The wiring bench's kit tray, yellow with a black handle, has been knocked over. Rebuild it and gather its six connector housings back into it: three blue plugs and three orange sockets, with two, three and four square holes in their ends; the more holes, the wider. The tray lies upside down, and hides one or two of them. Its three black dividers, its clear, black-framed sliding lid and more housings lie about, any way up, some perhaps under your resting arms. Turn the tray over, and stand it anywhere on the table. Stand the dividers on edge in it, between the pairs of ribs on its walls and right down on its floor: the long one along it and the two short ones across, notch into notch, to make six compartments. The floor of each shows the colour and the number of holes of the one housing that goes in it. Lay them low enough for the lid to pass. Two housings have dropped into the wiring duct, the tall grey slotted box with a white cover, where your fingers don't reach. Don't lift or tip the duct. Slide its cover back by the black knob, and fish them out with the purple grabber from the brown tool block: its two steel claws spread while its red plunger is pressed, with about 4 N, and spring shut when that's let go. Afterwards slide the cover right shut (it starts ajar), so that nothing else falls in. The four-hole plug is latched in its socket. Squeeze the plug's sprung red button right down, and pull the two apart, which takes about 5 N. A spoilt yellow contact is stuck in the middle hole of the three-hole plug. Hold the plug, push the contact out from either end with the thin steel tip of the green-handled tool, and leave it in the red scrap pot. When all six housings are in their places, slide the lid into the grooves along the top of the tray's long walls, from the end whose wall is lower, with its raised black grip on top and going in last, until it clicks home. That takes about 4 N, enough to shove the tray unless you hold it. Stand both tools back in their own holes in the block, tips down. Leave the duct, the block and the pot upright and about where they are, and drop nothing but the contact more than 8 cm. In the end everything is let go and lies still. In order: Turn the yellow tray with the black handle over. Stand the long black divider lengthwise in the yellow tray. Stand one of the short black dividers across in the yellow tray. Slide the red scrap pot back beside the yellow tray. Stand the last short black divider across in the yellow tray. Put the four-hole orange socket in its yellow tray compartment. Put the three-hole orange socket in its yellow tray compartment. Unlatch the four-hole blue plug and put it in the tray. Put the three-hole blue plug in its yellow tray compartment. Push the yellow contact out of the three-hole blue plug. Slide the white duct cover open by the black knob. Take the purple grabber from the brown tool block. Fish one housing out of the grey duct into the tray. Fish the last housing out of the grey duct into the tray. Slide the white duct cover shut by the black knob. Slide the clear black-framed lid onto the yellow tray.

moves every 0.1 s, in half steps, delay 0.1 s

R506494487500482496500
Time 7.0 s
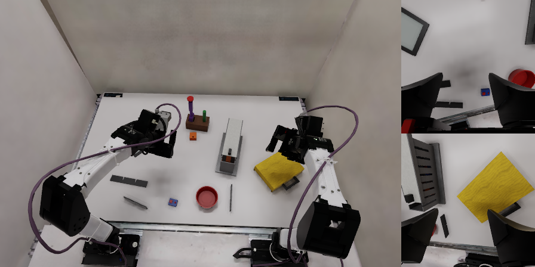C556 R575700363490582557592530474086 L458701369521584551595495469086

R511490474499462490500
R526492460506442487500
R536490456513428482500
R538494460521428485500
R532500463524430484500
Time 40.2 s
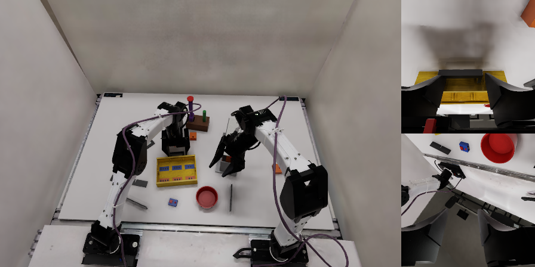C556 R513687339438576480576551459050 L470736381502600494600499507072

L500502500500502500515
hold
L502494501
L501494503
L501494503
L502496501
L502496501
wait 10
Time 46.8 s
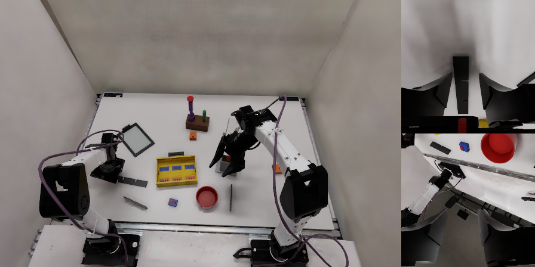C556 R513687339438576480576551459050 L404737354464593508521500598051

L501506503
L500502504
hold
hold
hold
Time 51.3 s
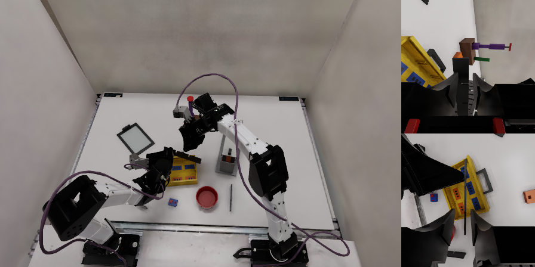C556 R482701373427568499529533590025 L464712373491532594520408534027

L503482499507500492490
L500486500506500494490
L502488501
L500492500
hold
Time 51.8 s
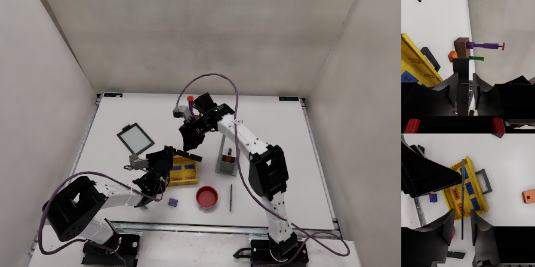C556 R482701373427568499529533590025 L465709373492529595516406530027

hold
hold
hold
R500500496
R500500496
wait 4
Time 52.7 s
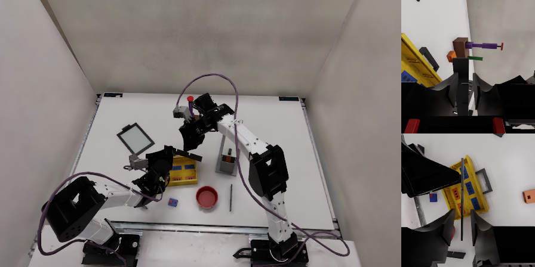C556 R482702373427568499529533590025 L465709373492528596515406529027

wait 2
R492508498
R485516498502500501500
R484516500
R479516499
R477512500506500501500
R478514501
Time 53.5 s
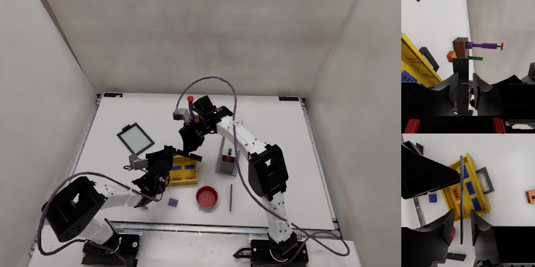C556 R482705372427568498530534589025 L465709373492528596515406529027

R481514500
R483510501
R483512501
R484510500
R485504502
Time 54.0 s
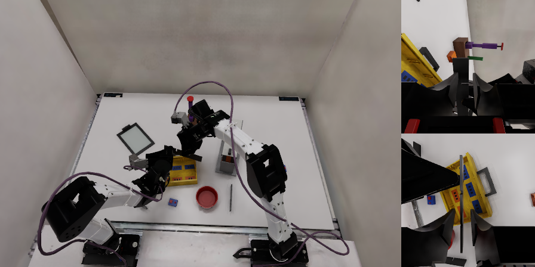C556 R480708371427569498530534589025 L465709373492528596516406529027

R487500502
R490494505
R491492507
R492492505
R493494503
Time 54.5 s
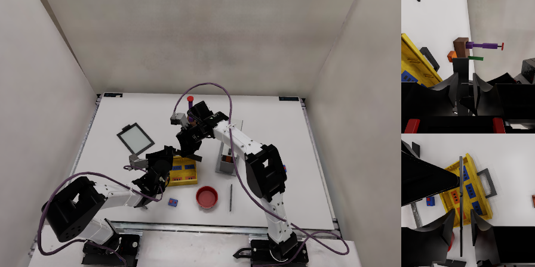C556 R479709371427568498530534589025 L465709372492529596516406529027

R492494502
R495494501
R497494501
R499494502
R502494501
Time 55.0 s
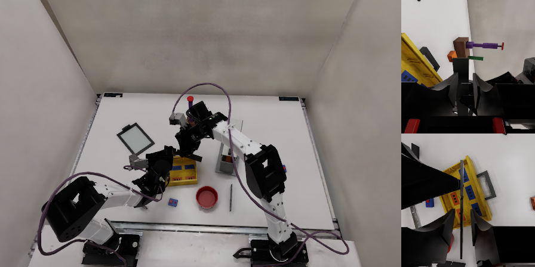C556 R478709371427568499530533590025 L465709372492529596516406530027

R502494501
R500494500
R500494500
R500496500
R500496500
R502496501
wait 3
R500500500498500499475
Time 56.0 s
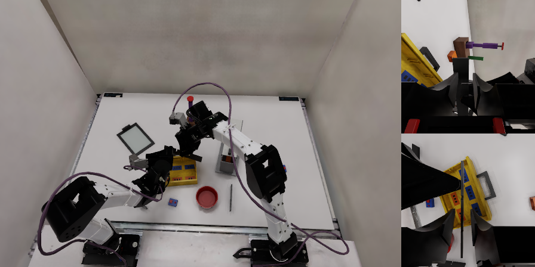C556 R478709371427568500530532590025 L465709372492529596516406530027

R500502500498500499475
R500500500498500499485
hold
hold
hold
hold
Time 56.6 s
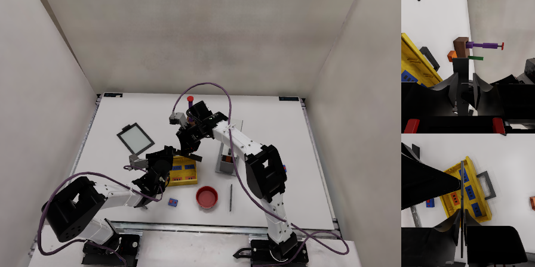C556 R478709371427568500530532590004 L465709372492529596516406530027

hold
hold
hold
R497504501
R497504501
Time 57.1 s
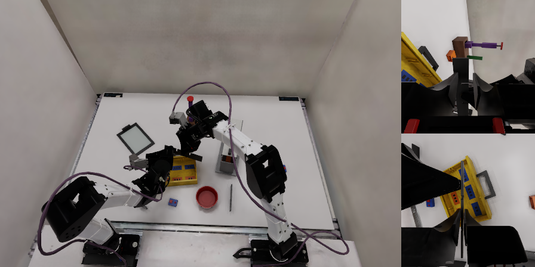C556 R478708371427569500531532590004 L465709373493528596515405529027

R497504501
R497506501
R497506501
R497506501
R497506501
R497504501
R498504499
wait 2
L500500500499500502518
L500500500499500502518
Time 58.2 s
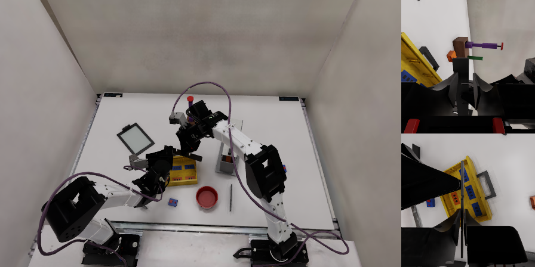C556 R478708371427569500530533589004 L465709373492528596515406529027

L500500500499500502517
L503494502
L505488503
L504488505
L504488505
L497488486501498498500
L489486468500496500500
R503504499 L487478455501498498500
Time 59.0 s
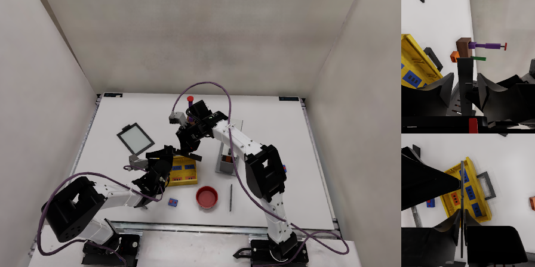C556 R478708371427568500530533590004 L464710372492530595517407531044

R504504498 L490476447502500497500
R504504498 L486494461
R504504498 L487510476
L488520488
R503502499 L491522492
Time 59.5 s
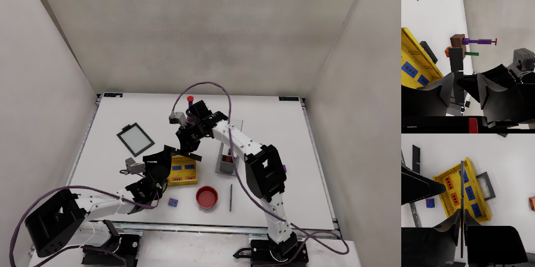C556 R478708371427568500530532590004 L464704366493527596516405528044

R501502498 L492518493
L492516493
L494514494
L498508496
hold
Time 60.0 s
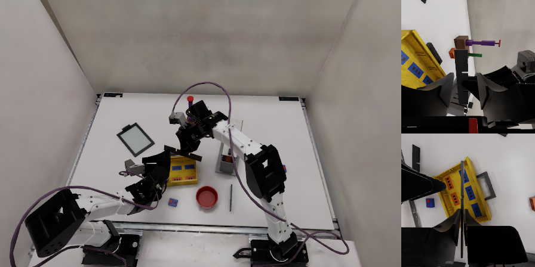C556 R478708371427568500530533590004 L463706365492529595517406530044

hold
hold
hold
R496494491508490495497 L463508487487498518500
R491486483516480493497 L424516475476496537500
R478484475527470490497 L385500466468494546500
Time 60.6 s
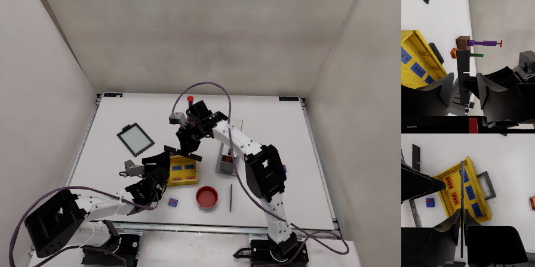C556 R478709370427569499529532590004 L462706364491531595518407532044

R463478473537462492497 L366486463465494551500
R459482480541462494497 L362480461460498551500
R462484489541466494497 L371474462458504550500
R462504493544466496497 L382464464458508542500
R458522496547462496497 L388460465460512539500
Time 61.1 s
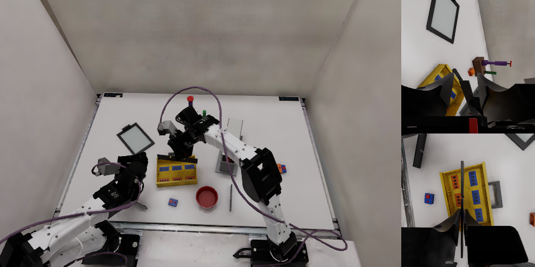C556 R472709364431572494510518598004 L436700358474541588534419548044

R462548493542468497497 L392460466461516535500
R466568494533474496497 L394456467463520531500
R480570502523486497497 L394450471466520529500
R486554515516494500497 L394442474473522526500
R491544518513498501497 L406440481480516521500
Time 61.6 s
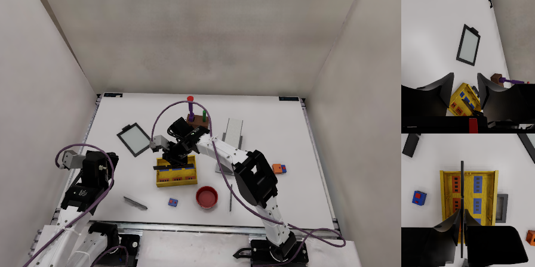C556 R467718359434575492494506600004 L408692353461552576542436565044

R493542515512498500497 L415440486488510516500
R494530513510498499497 L459454499494514510500
R494520513509498501497 L491466507499518506500
R493508515511498502497 L510472511502518504500
R493502515511500502497 L512470512505516503500
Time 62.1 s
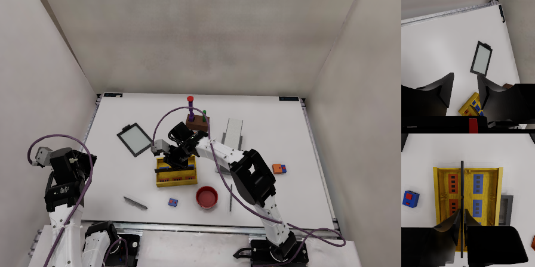C556 R467724359435575492494505600004 L393687349455556570544446572044

R494502513509500501497 L506466513507512504500
R496502511509500501497 L506464513510510503500
R497502510507500500497 L504466512510508503500
R497502505 L501478510508504502500
L500486507
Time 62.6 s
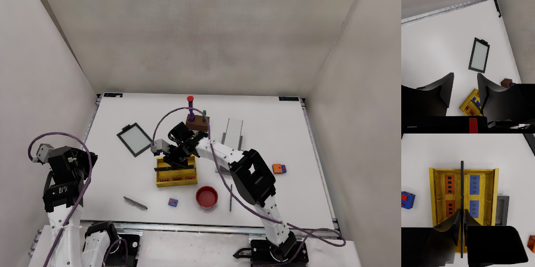C556 R467725361434575494494502600004 L395685350459555573549446568044

L497492505
L497492505
L497492505
L496494502
L497496501
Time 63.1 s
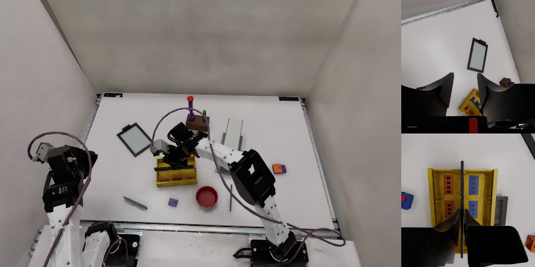C556 R466725361434575495493500600004 L395684350460554574549445567044

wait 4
R506500501
R510500503
R514502504
R517502503
R518504501500498500497
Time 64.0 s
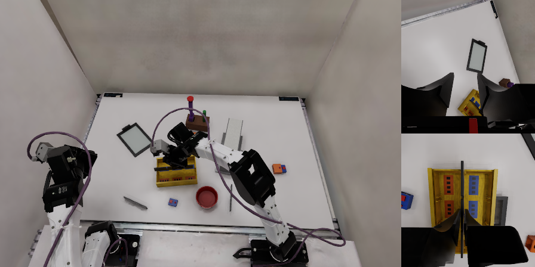C556 R467725361435575495493500600004 L395683350459553574549444567044

R518500501
R517498503
R517500503
R518498501
R518498501
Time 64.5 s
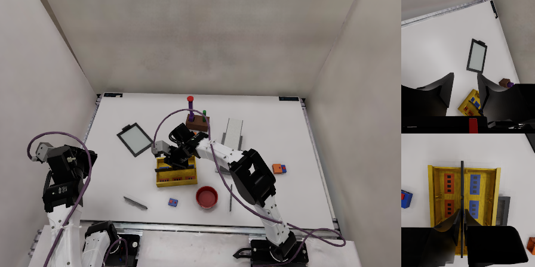C556 R467726361434575494491500600004 L395683350459553574549444567044

R518498501
R518498501
R516498500
R516498500
R516496500
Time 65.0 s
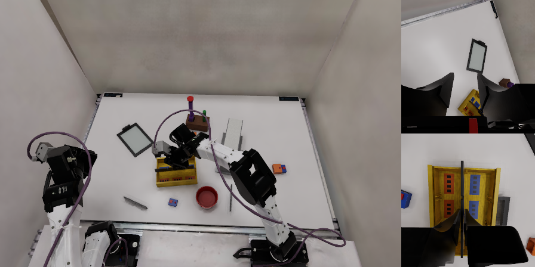C556 R467726361433574494491500600004 L395683350459553574549444567044

R516496500
R513498501
R510498499
R505498499
R498496499
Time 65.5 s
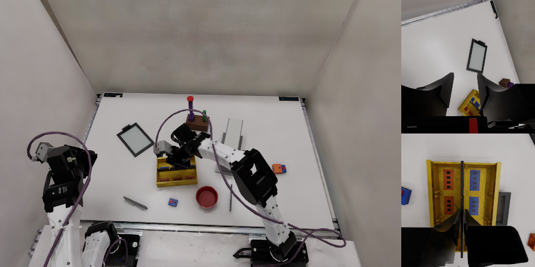C556 R469727361434575495492500600004 L395683350459553574549444567044

R498494499
R498494499
R497494501
R497494501
R496494500
R496494500
R497494501
R497496501
R495496501
R495496501
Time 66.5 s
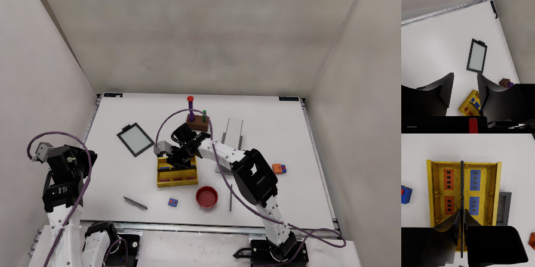C556 R470727361435576494492501600004 L395683350459553574549444567044

R495496501
R495496501
R496496502
R496496502
R496496502
R496496502
R496496502
R496496502
R495496501
R495496501
R495496501
R496496502
R496496502
R496496502
R496496502
R496496502
R496496502
R496498502
R496498502
R496498502501502503497
R496498502
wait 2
R499504497
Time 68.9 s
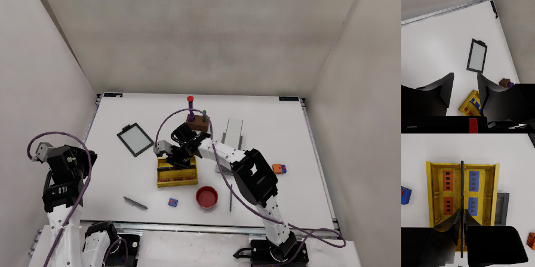C556 R469726361434575495492500600004 L395683350459553574549445567044

R502506497
R503510495497502498497
R506512494
R507512492
R507512492
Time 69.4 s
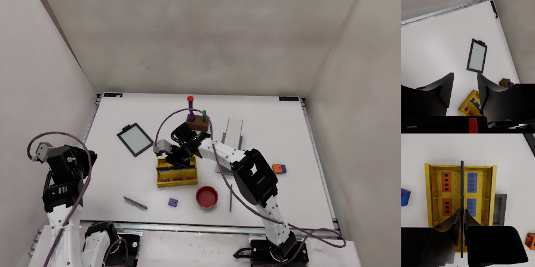C556 R469726362434575496493499600004 L395683350459553574549445567044

R507512492
R507512492
R507512492
R507512492
R507512492
R506510494
R504508498
R504508498
R504506498
R504506498
R502506497
R502506497
R504506498
R504506498
R504506498
R502506497
R504506498
R504506498
R504506498
R502506497
R502506497
R504506498
R504506498
R509506496499500495497
R514506497500500493497
R514506497500500493497
R514506497500500493497
R512506496500500493497
R513506494500500493497
R514506497500500493497
R514504497499500495497
R510504499
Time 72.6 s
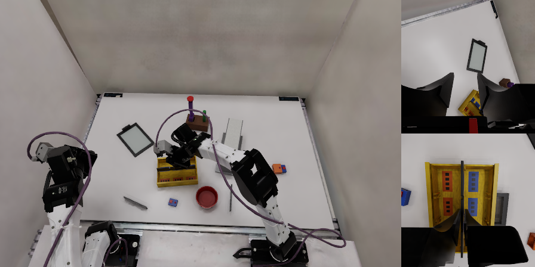C556 R469726361434575496493500600004 L395683350459553574549445567044

R508504498
hold
R490492505
R482488510505498508497
R482486510504498509497
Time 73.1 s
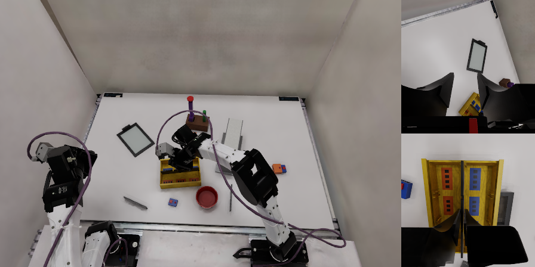C556 R473729359439579494494503600004 L395683350459553574549445567044

R482486510504498509497
R482488510504498509497
R482488510504498509497
R482488510505498508497
R485488510505498508497
R486488508503498507497
R486490508503500507497
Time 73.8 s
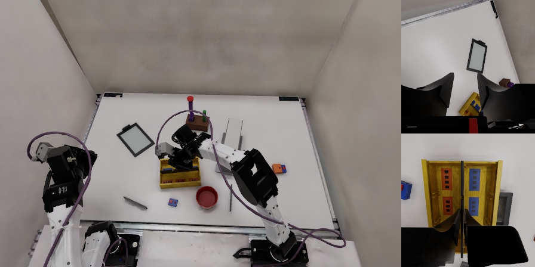C556 R472728360438579494494502600004 L395683350459553574549445567044

R490492505
R495496504
hold
hold
hold
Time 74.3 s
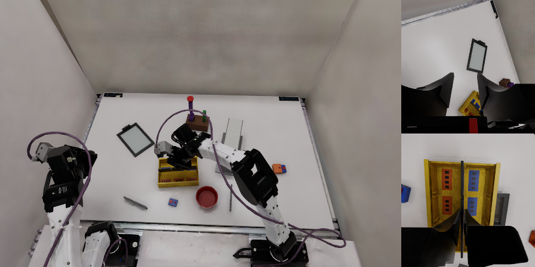C556 R471727361436577495493500600004 L395683350459553574549445567044

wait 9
R502502497497504498497
R503502495494506499497
R503502495494506499497
R503502495497504498497
R504502498
R504502498
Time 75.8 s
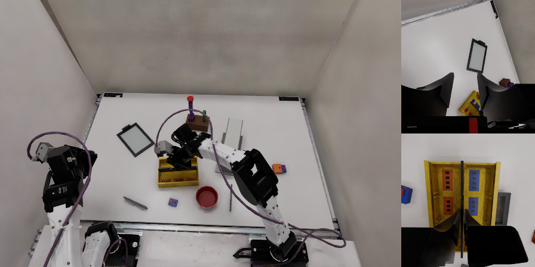C556 R471727361436577495496502600004 L395683350459553574549445567044

R504502498
R504502498
R504502498
R504502498
R504502498
hold
R504502498
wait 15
R500500500
R500502500498500499497
R500504500
R500506500
R500506500
R498506499
R500506500
R498506499
R500506500
R498506499
R500506500
R498506499
R500506500
R500504500
R500506500
R498506499
R498504499
R500504500
R500504500
R500504500
R498504499
hold
hold
hold
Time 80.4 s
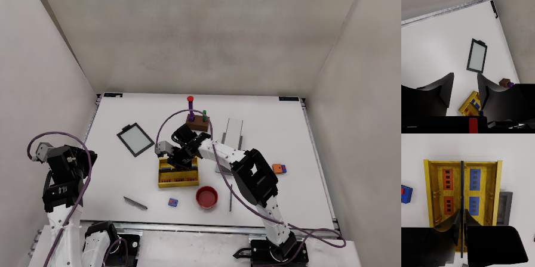C556 R471728360437577495496503600004 L395683350459553574549445567044

hold
R497492501
R497492501
R497492501
R499492502
R499492502
R499492502
R497492501
R497492501
R497492501
R497492501
R499492502
R499492502
R499492502
R497494501
R497492501
R499494502
R499494502
R499494502
R497494501
R495500504502500504497
R494504506505500508497
R494512506507500509497
R497518505507500509497
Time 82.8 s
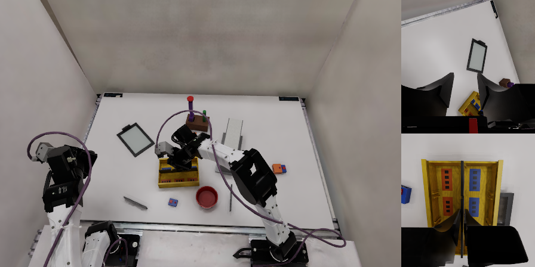C556 R471729360437577495496504600004 L395683350459553574549445567044

R498518503507500509497
R499520502505500508497
R502520501503500507497
R503520502
R504518500
